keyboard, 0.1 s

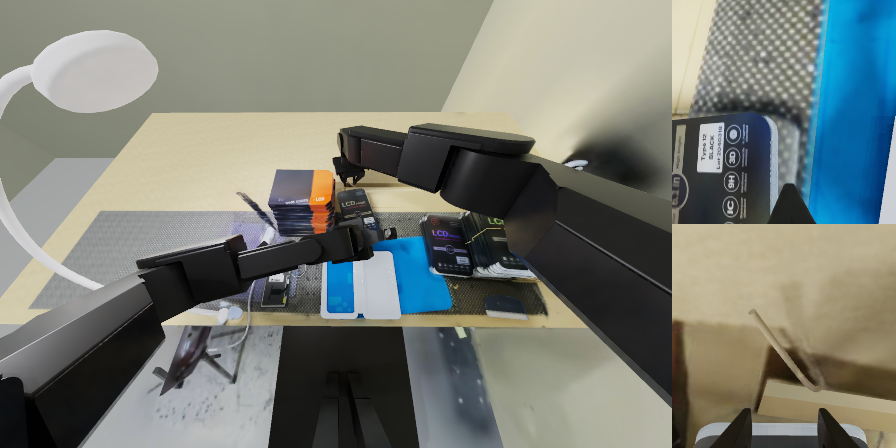R 42 495 440, 1 100 1, 98 -1 22, 31. L 85 492 230, 50 75 44, 19 41 -89, 0. Base. Camera 528, -1 87 49, 100 1 0

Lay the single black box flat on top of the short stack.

R> f3 s3 k1 x1 L> a1 f2
